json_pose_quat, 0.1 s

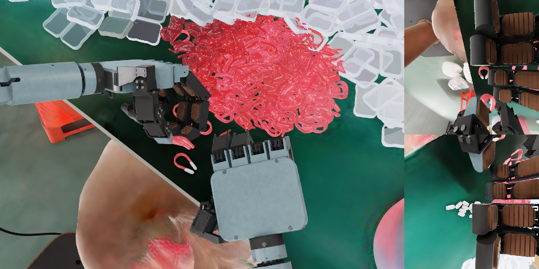R 477 -64 41, 26 3 -96, -88 -40 -25, 6, tips -70 -82 98, -69 -100 104, -44 -102 97, -14 -82 62, 5 -92 53. L 455 28 66, -59 -63 -51, 73 -14 -67, 17, tips -68 82 99, -72 115 108, -44 112 100, -12 82 61, 8 92 52. Camera 287 -141 756, 27 20 -94, 62 -79 1
{"right": {"position": [0.477, -0.064, 0.041], "rotation": [0.085, -0.831, 0.540, -0.101], "gripper": 0.006, "thumb": [-0.070, -0.082, 0.098], "index": [-0.069, -0.100, 0.104], "middle": [-0.044, -0.102, 0.097], "ring": [-0.014, -0.082, 0.062], "little": [0.005, -0.092, 0.053]}, "left": {"position": [0.455, 0.028, 0.066], "rotation": [0.017, -0.570, -0.656, 0.494], "gripper": 0.017, "thumb": [-0.068, 0.082, 0.099], "index": [-0.072, 0.115, 0.108], "middle": [-0.044, 0.112, 0.100], "ring": [-0.012, 0.082, 0.061], "little": [0.008, 0.092, 0.052]}}

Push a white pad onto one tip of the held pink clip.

{"right": {"position": [0.472, -0.057, 0.051], "rotation": [0.108, -0.798, 0.585, -0.092], "gripper": 0.005, "thumb": [-0.071, -0.082, 0.098]}, "left": {"gripper": 0.015, "thumb": [-0.069, 0.082, 0.099], "middle": [-0.044, 0.111, 0.100], "little": [0.008, 0.092, 0.053]}}
